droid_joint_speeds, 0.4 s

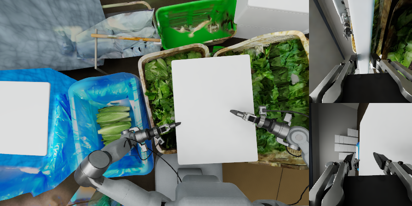R joints -146 0 98 116 147 -37 -11, 423 -136 682, 35 89 -30, 6 -34 -94, 57. L joints 129 38 -30 -108 30 -5 -73, 358 123 593, 35 -94 1, 0 -1 -100, 31. Camera 440 194 1684, 2 6 -100, 0 -100 -6

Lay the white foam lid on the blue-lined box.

[0.00, 0.00, 0.00, 0.00, 0.00, 0.00, 0.00, 0.42, -0.18, -0.33, 0.14, 0.24, 0.32, -0.31, -0.10, 1.00]
